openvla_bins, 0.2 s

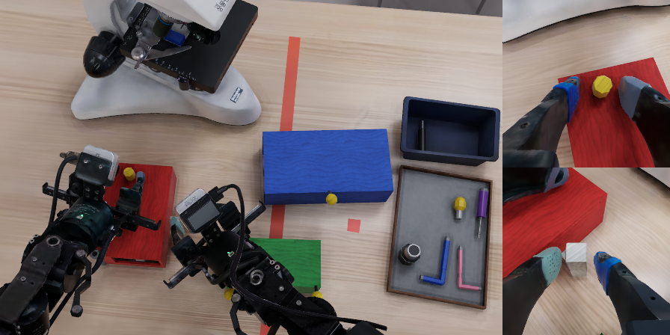R -91 68 864, -54 -39 74, 76 -61 23, 32. L -178 9 874, 26 -53 81, 95 29 -12, 32. Camera 890, 0 -35 -94

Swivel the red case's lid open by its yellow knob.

128 128 128 128 128 128 78 128 128 128 128 128 128 81
